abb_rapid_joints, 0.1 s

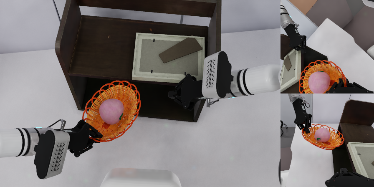R joints 34 101 -67 -91 -107 -102 121, 379 -107 279, 22 68 -69, 97 -18 14, 0. L joints -15 -110 69 121 107 107 -88, 283 89 258, 24 -69 -69, -71 36 -60, 7. Camera -3 1 1094, 43 -3 -90, -6 -100 0
T_ROB_R: MoveAbsJ [34.4,101.2,-66.6,-90.9,-107.4,-101.6,120.8], vmax, fine, tool0;
T_ROB_R: g_MoveTo 0.0;
T_ROB_L: MoveAbsJ [-15.5,-109.5,68.7,120.9,107.1,106.7,-87.8], vmax, fine, tool0;
T_ROB_L: g_MoveTo 7.3;

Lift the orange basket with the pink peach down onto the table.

T_ROB_R: MoveAbsJ [39.1,98.1,-66.5,-89.7,-107.5,-103.0,122.5], vmax, fine, tool0;
T_ROB_L: MoveAbsJ [-10.9,-110.5,73.6,119.3,108.7,102.4,-83.5], vmax, fine, tool0;
T_ROB_L: g_MoveTo 0.0;
